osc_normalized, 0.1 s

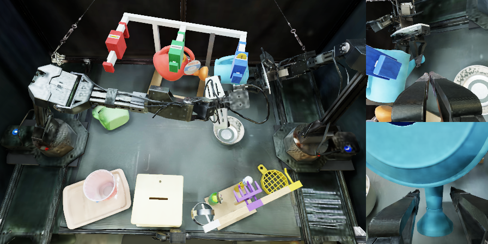R 243 -242 84, -6 92 -38, 98 -2 -20, 36. L 75 -168 243, 49 -72 -49, -83 -22 -51, 0. Camera -317 -1 840, 45 -1 -89, 2 -100 2

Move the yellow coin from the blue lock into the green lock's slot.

[0.001, -0.006, 0.002, 0.000, 0.000, 0.000, -0.22, 0.000, 0.000, 0.000, 0.000, 0.000, 0.000, 1.00]
